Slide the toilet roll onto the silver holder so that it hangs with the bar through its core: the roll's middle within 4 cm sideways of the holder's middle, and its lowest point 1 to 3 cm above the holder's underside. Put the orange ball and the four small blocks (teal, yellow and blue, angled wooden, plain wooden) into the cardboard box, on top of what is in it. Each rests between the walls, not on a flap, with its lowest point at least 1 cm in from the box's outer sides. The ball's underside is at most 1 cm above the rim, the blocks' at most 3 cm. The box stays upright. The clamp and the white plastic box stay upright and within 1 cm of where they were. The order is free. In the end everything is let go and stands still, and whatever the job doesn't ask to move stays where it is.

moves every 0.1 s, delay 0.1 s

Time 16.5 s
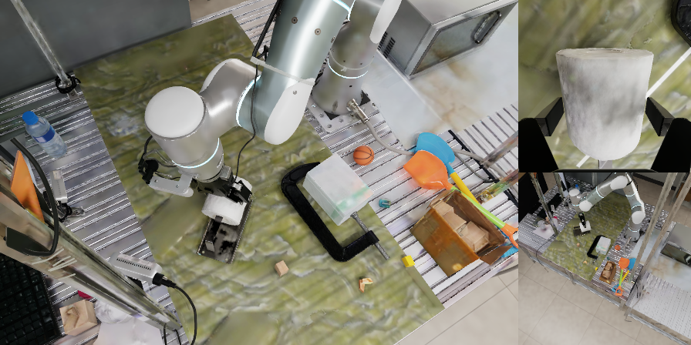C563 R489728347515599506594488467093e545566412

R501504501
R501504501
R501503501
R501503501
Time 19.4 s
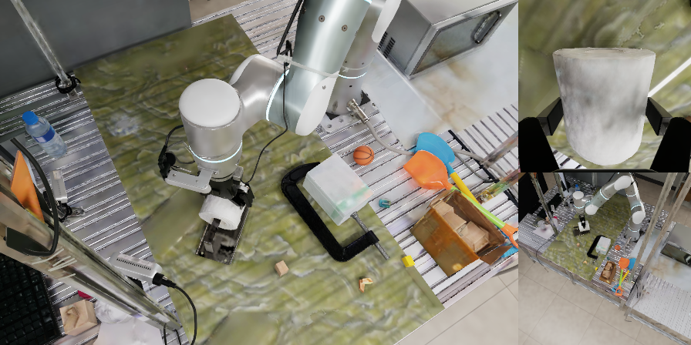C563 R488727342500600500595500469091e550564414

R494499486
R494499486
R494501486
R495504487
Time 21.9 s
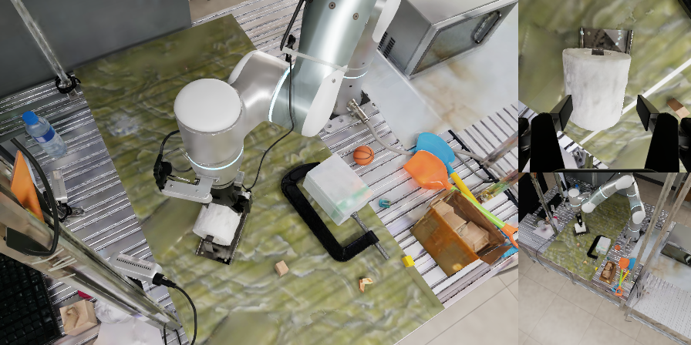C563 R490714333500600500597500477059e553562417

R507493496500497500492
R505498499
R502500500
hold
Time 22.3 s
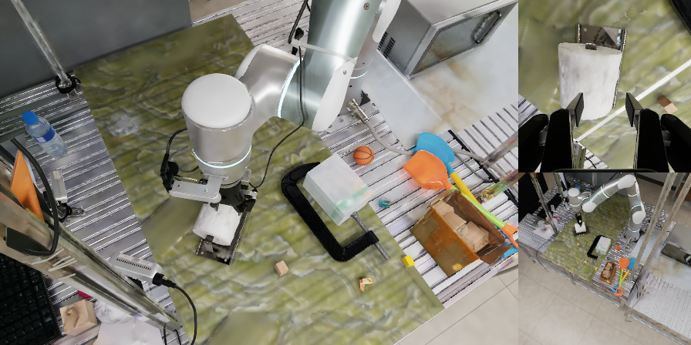C563 R492712332500600500598500480051e554561419

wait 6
R503501498500498500500e501500500
R512503491500493500500e503500496
R526507481500485500500e505501491
R542511471500478501500e509502486
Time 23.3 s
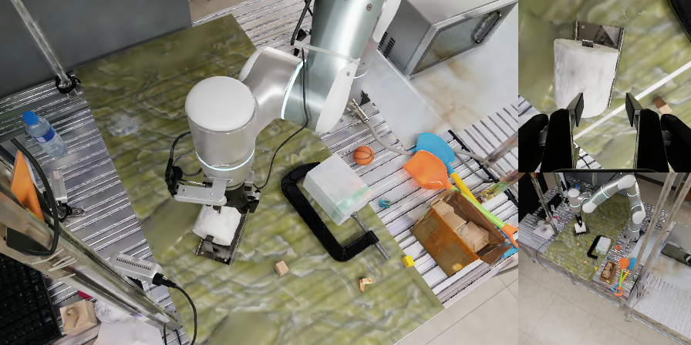C563 R496713329500600499600500491051e556561417

R556514466500472501500e512503483
R570517464501466500500e516504479
R580520464501462500500e519505477
R589521465500459500500e523506476
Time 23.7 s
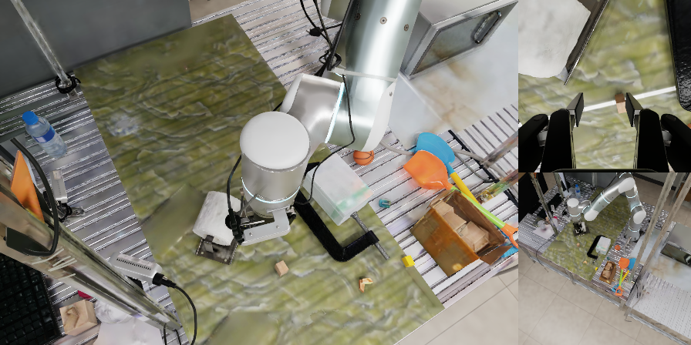C563 R520718315500600499593501537051e561563410

R596522471501456500500e527506477
R602523477501455500500e530507478
R603523483501455500500e533507479
R602522492501456501500e534507482
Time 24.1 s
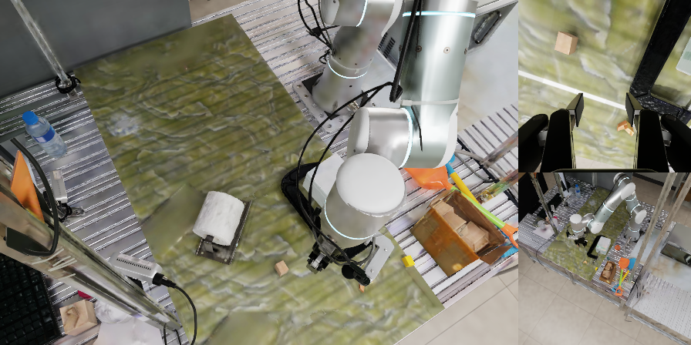C563 R558726304500600499551501586051e572565403

R599521499501459501500e535507486
R593520506501461500500e534507489
R584519510501464500500e533507491
R572517512501469501500e530506494
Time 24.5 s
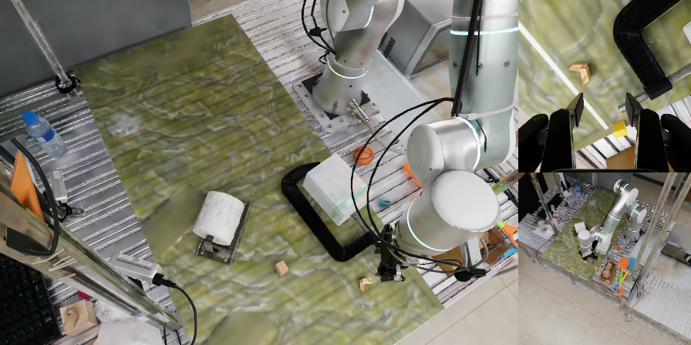C563 R593733305501600499496501600051e583567398

R558514513501475501500e525505496
R543510511501481501500e519504498
R526506508500489500500e511502499
R511503503500496500500e505501500
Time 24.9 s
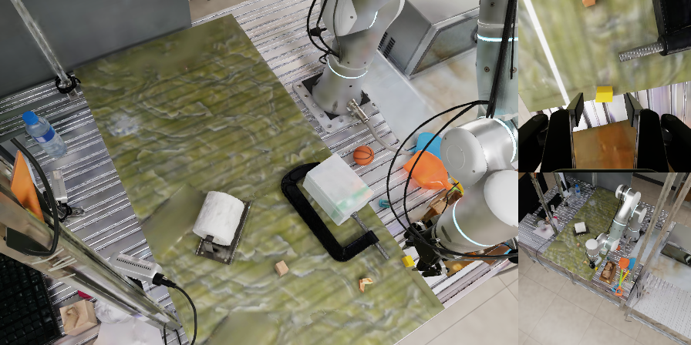C563 R611736308500600500469500595051e591569397

R502502502
hold
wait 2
R500510500e503504494
R500528500e508513482
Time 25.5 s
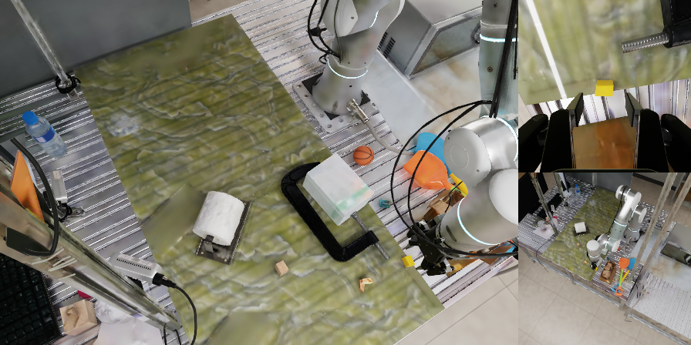C563 R612738308500600500469500595051e592570395

R499534502e510516479
R497524506e506510487
R499509504
hold
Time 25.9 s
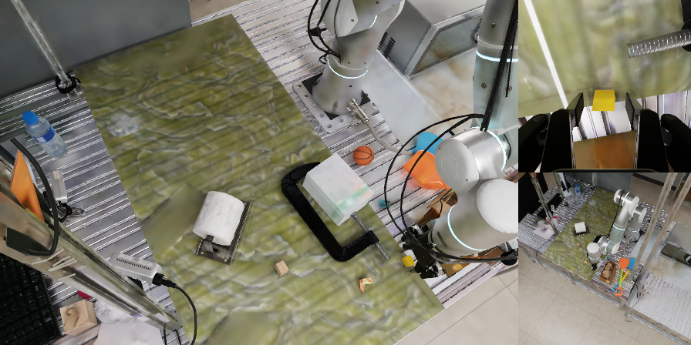C563 R611746309500600501469499595051e594573391

hold
hold
R501499499499500500460
R500500500499500500460
R499500501500499500460
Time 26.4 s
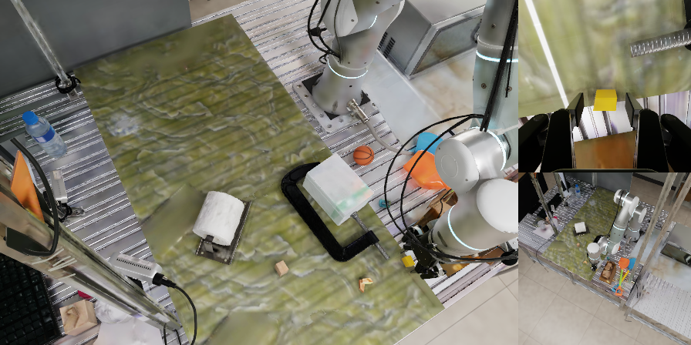C563 R612746309500600500469500595034e595573391

R499499500500500500466
R500499499500500500474
R500499499500500500474
R500499499500500500474
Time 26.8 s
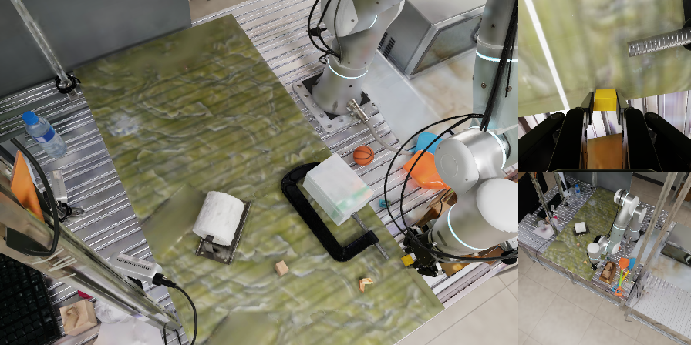C563 R611746309500600500469500595026e594572392

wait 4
R500494500
R500488500
R504473502
R508462504499498499490
R517453510499496499490
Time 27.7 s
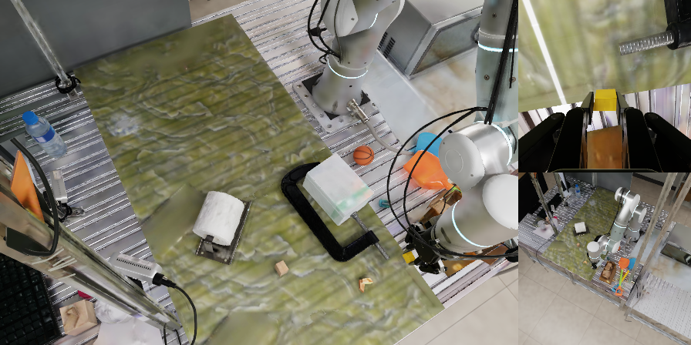C563 R611738311500600501468499595026e592569397

R524450517499494499490
R529449519498493499490
R529449520498494499490
R527453519499494499490
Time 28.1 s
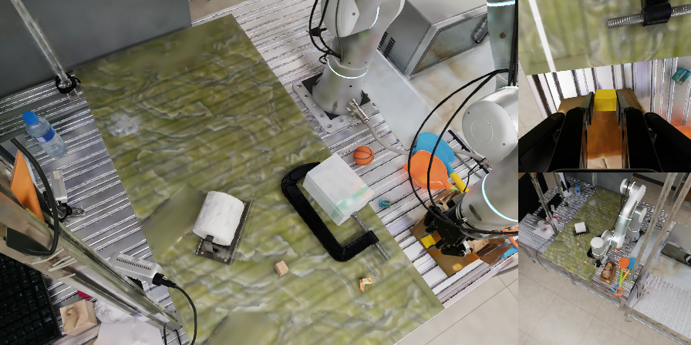C563 R619720318500600501461499592026e587561411

R525457517499494499490
R519469511499496499490
R514478506
R508490503
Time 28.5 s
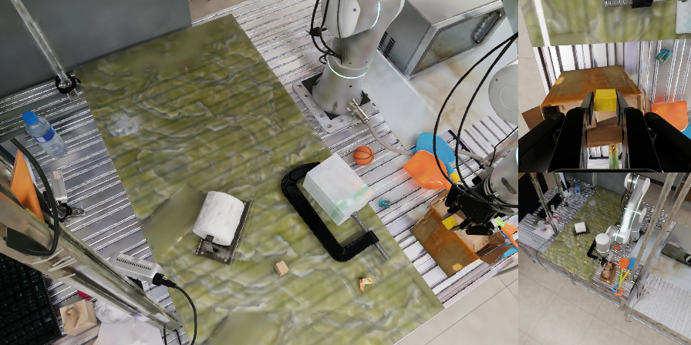C563 R625707323500600501457499590026e583558421

R505497501
R503500502
R502501502
R502501502
R502501502
R502501501
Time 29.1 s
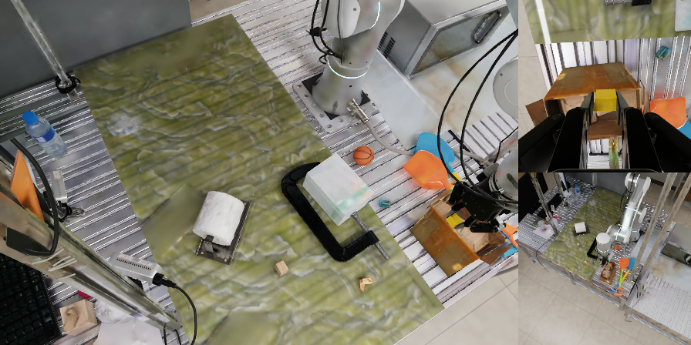C563 R626706324500600500456500590026e582557422

hold
hold
R509503508500497500490e503499502
R528508525500492500490e507498507
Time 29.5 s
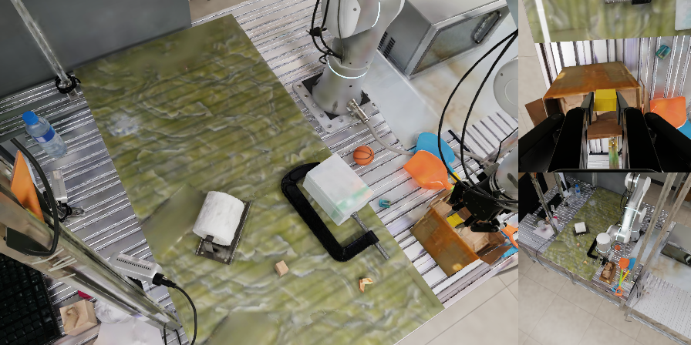C563 R628707324501600500456500590026e583557423

R540513540500489501490e510498512
R534512538500490501490e508498511
R516506521500494501490e504499506
R502501505
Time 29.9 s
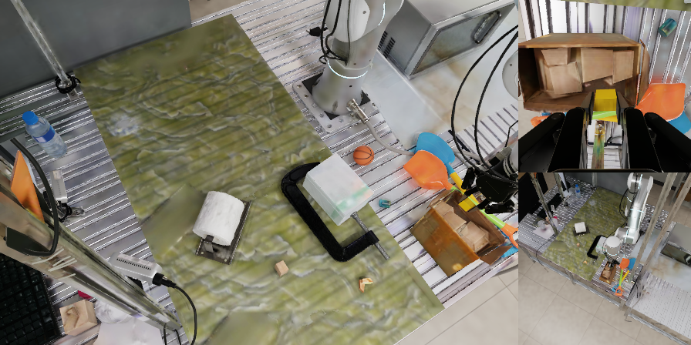C563 R640711337500600500445500583026e586557425

R498499498
R498499498
R499499498
R499500499
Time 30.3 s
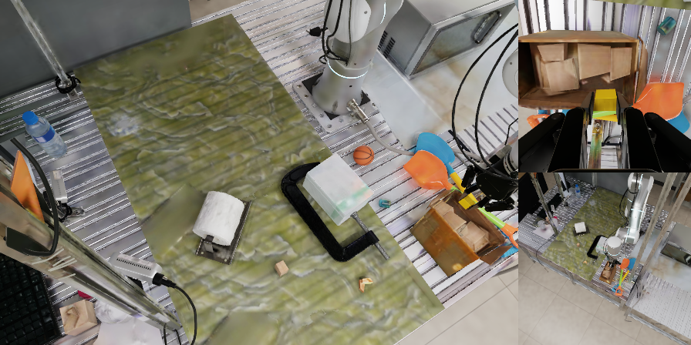C563 R640711337500600500445500584026e586557425

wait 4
R500503500
R500507500
R499510501
R498513502
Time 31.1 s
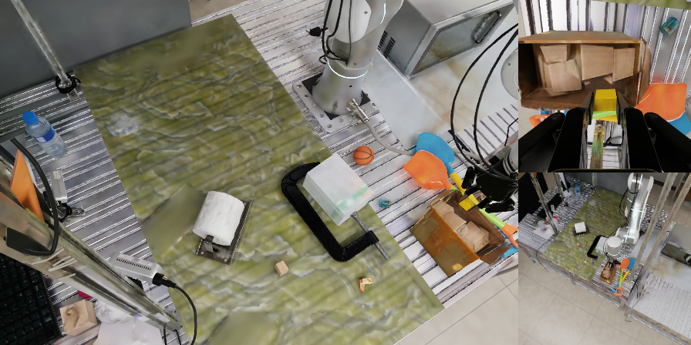C563 R640712336500600499445501584026e587557425

R499514502
R499514502
R498514502
R498514502
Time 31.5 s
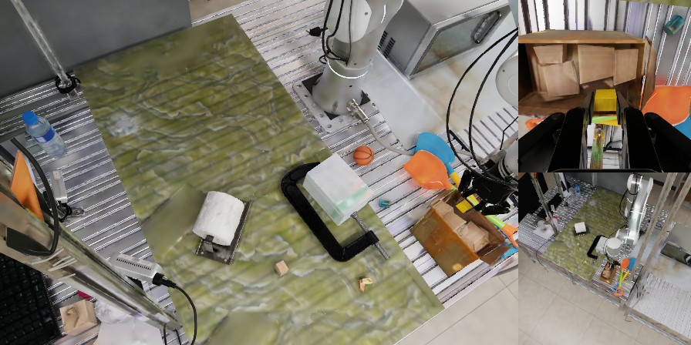C563 R640716336500600499445501584026e588558423

R498513502
R498512502
R498508502501500500514
R498505502501500500509
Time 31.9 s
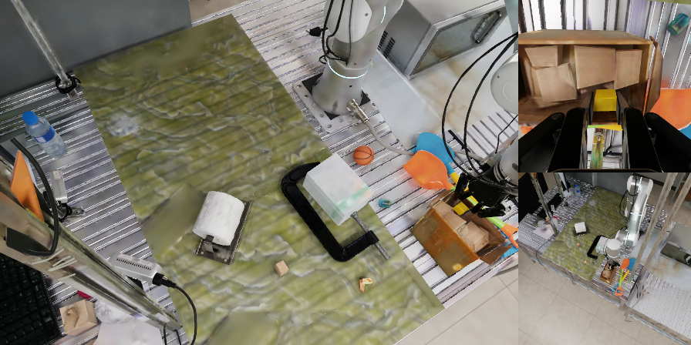C563 R640719336500600500445500583026e590558421

R499503501501501500509
R499502501
R499502500
hold
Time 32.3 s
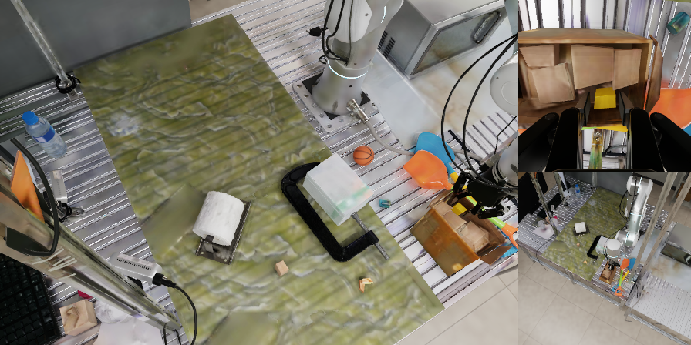C563 R640720336500600500445500584035e590558420

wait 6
R500495500
R500491500
R500478497
R499468496
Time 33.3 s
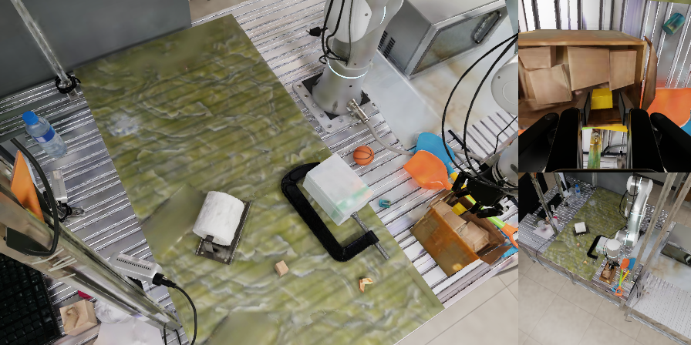C563 R638718338499600502446498584035e589558422

R494466488497501500500
R487469483497503500500
R487479487498504500500
R490486489498503500500
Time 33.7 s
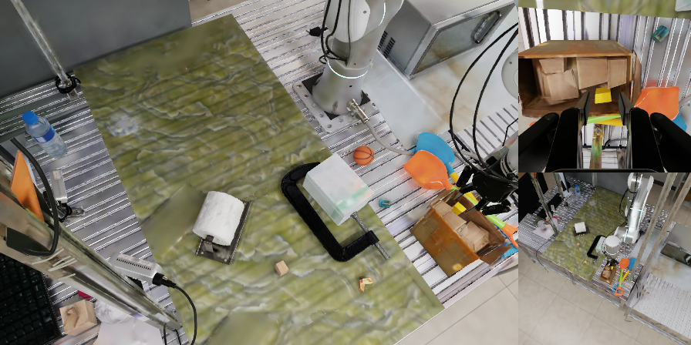C563 R634707334498600500449499586035e585556426

R496493494
R499497497
R500498498
R500498499
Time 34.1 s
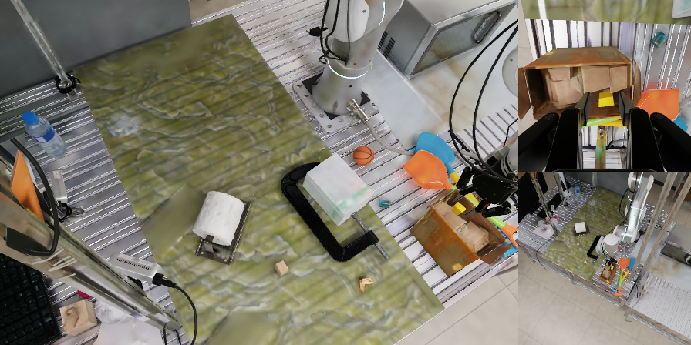C563 R634706332498600499449500586035e585557425

R500498499
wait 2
R490505488499503502500e504502492
R464522461498510505500e512508472
R430546435497517508500e518518444
R399568426498522509500e514529424
R385580438500522509500e502537416
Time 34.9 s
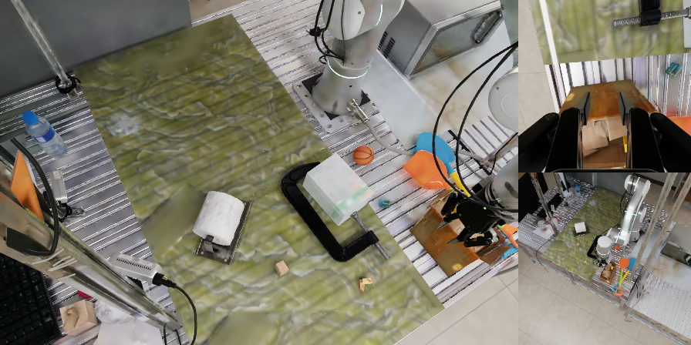C563 R612717308489599493467503594035e587562411

R393577459502520507500e491539425
R426558482503513504500e488530448
R467530495502505502500e493516475
R495510499
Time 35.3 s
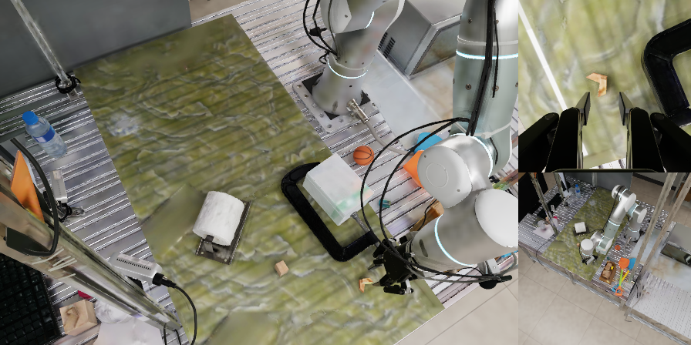C563 R580739297480598498486500599035e586572391

R505502499
R504501500
R503502500
R502502500
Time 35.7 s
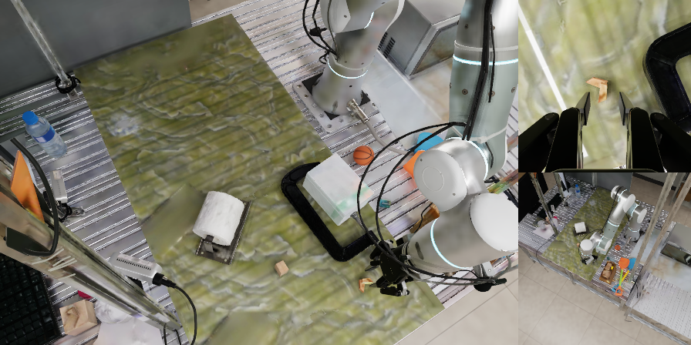C563 R582739297481598497485500599035e585573390

hold
hold
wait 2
R500507500e500503496
R500521500e502510487
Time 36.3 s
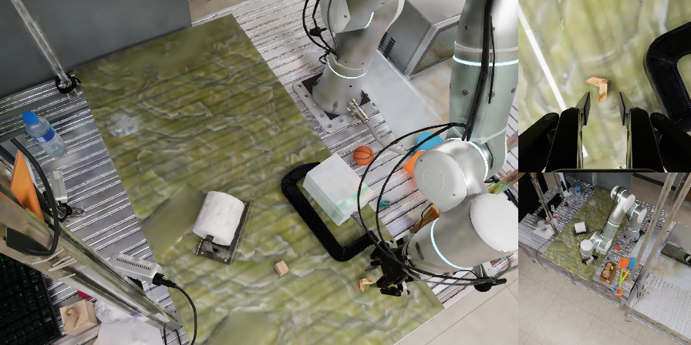C563 R582740296481598496485501599035e586574388

R499527503e503513484
R496520507e502508489
R496508505
R497501501
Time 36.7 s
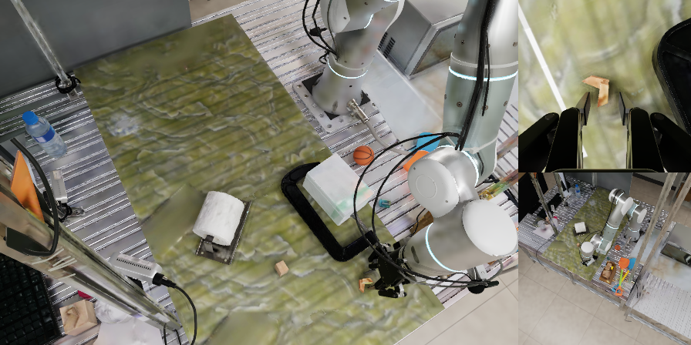C563 R583746297481598497484500599035e586576385

R497500500
R497500500
R497500500
R498500500
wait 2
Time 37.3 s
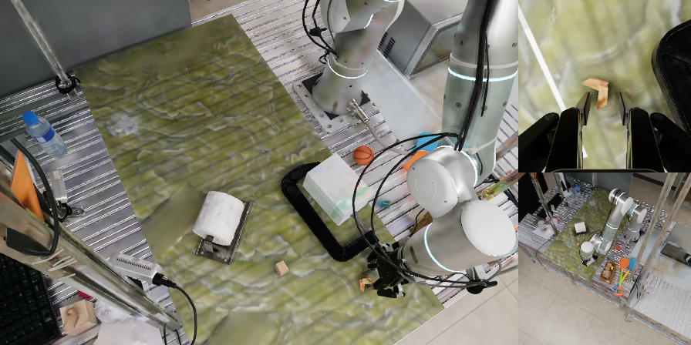C563 R582746297481598497485500599035e586576385

hold
R499500500500500500465
R499500500500500500465
R500500500500500500465
R500500500500500500482
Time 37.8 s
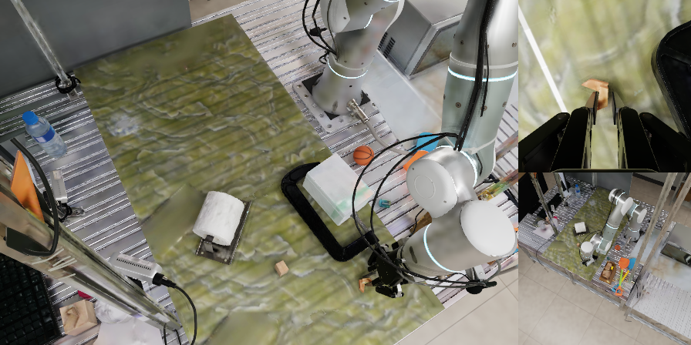C563 R582746297481598497485500599011e586576385

R500500500500500500489
R500500500500500500489
R500500500500500500489
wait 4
R500494500
R500488500
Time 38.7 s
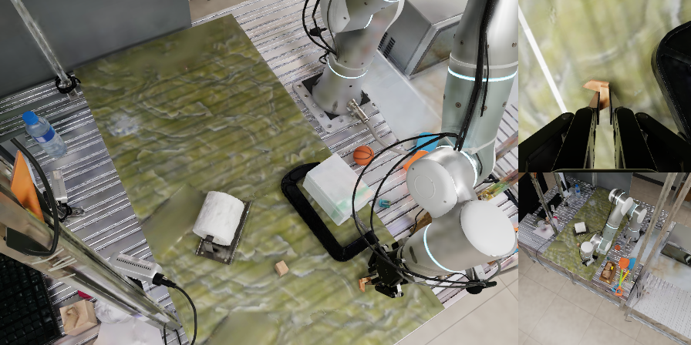C563 R582746297481598497485500599011e586575386

R507474504500499499490
R515463507500497499490
R530460513499494498490
R541462520499491497490
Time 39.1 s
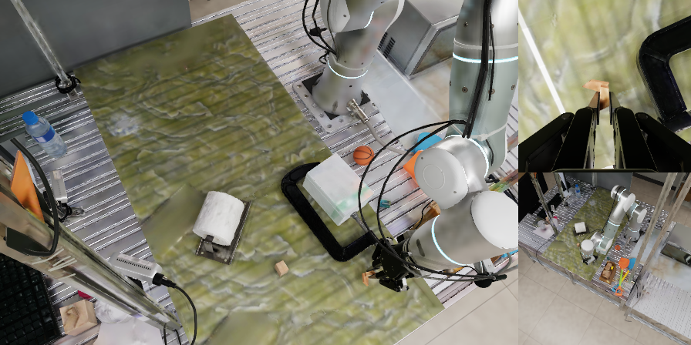C563 R585735300481598497482499598011e584570394

R546464527500490498490
R546465528500490498490
R546464527499490498490
R545464528499490498490
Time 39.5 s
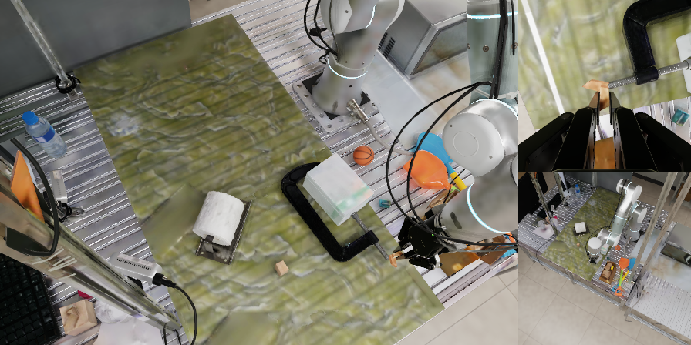C563 R600723311484599496470499595011e583563407

R545465528500490498490
R545465527500490498490
R543467523499490498490
R540469521499491498490
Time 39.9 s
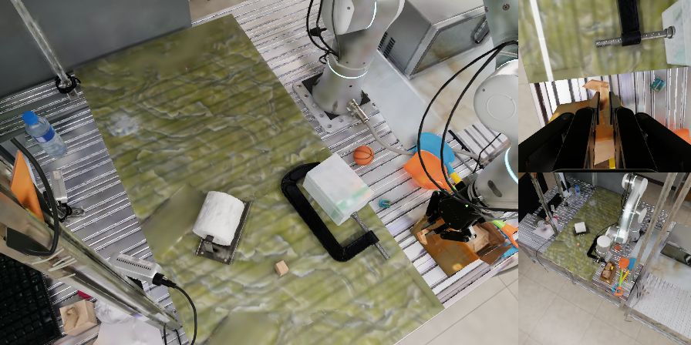C563 R616711322486599495459499591011e581558419

R528478516499494498490
R520484510499495499490
R510491506
R506496503
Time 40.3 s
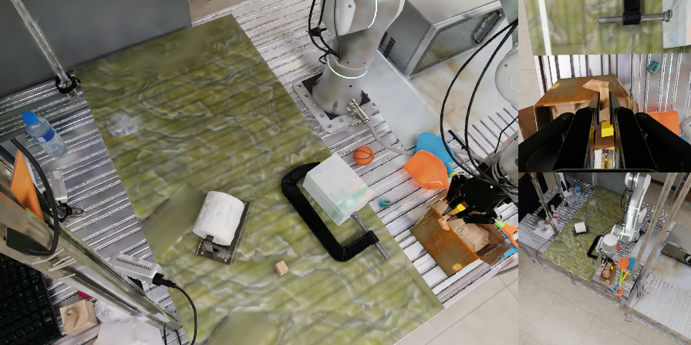C563 R623705326488599494453500588011e579557425

R503498500
R503498500
R503498501
R502499501
hold
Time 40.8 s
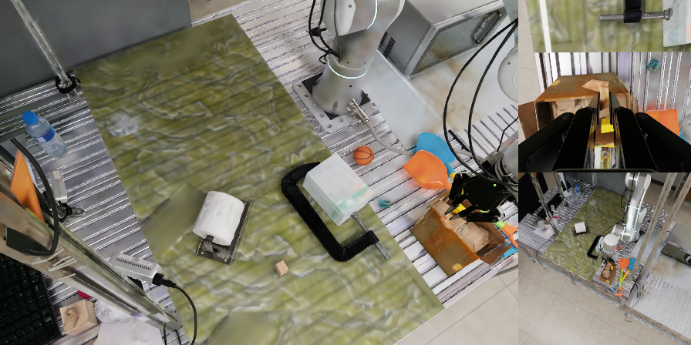C563 R624705326488599494453500588011e579556425

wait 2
R504501503e501500501
R514504509501497499490e506500502
R524507516501493499490e510499504
R530508520501491499490e513499506
